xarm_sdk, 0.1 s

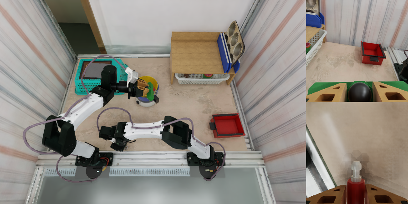R 72 167 26, 0 22 -98, 92 -39 -9, 14. L 283 11 280, 1 -99 -14, -98 -4 17, 22. Camera -168 -28 960, 48 1 -88, 0 -100 -1
right.set_servo_cartesian([72.5, 166.7, 25.7, -175.0, -11.5, 65.9])
right.set_gripper_position(130)
left.set_servo_cartesian([283.0, 10.9, 280.2, 129.7, -77.1, -38.1])
left.set_gripper_position(200)

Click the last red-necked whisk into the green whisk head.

right.set_servo_cartesian([79.9, 139.6, 72.3, -172.8, -22.4, 66.0])
right.set_gripper_position(0)
left.set_servo_cartesian([283.0, 10.9, 280.3, 129.7, -77.2, -38.2])
left.set_gripper_position(0)
